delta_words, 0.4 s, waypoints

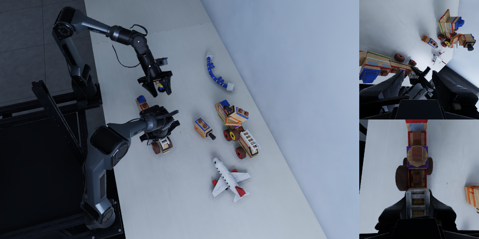R -85 1052 628, -12 96 25, 89 -1 45, 31. L -72 930 758, 38 79 -48, 80 -54 -26, 69. Camera 1129, 0 83 56, 100 0 0

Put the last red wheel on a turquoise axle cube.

R left 5 down 9 near 2 tipleft 1 close 13 L right 0 tipaway 0 open 1
